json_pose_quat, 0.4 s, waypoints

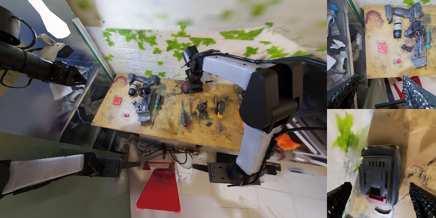R 457 -160 61, 35 -14 -93, -92 -21 -32, 94. L 298 340 267, 39 -12 -92, -21 -98 4, 70. Camera 34 -15 561, 45 5 -89, 4 -100 -3
{"right": {"position": [0.457, -0.160, 0.061], "rotation": [0.058, -0.756, 0.626, -0.184], "gripper": 0.094}, "left": {"position": [0.298, 0.340, 0.267], "rotation": [0.041, 0.974, -0.097, 0.202], "gripper": 0.070}}

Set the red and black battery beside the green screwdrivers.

{"right": {"position": [0.463, -0.157, 0.047], "rotation": [0.070, -0.756, 0.623, -0.187]}, "left": {"position": [0.285, 0.353, 0.295], "rotation": [0.016, 0.973, -0.023, 0.228]}}
